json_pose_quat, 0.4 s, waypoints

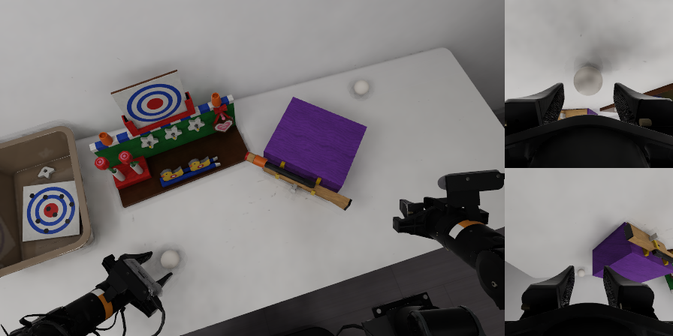R 200 -341 199, 58 -14 -80, 21 98 -2, 38. L 259 168 51, 35 -61 -71, 86 50 0, 58. Camera 130 -7 767, 37 -11 -92, -30 -96 0
{"right": {"position": [0.200, -0.341, 0.199], "rotation": [0.311, 0.097, 0.945, -0.042], "gripper": 0.038}, "left": {"position": [0.259, 0.168, 0.051], "rotation": [0.332, 0.460, 0.801, -0.192], "gripper": 0.058}}

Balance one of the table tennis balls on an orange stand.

{"right": {"rotation": [0.310, 0.097, 0.945, -0.042]}, "left": {"position": [0.273, 0.143, 0.023]}}
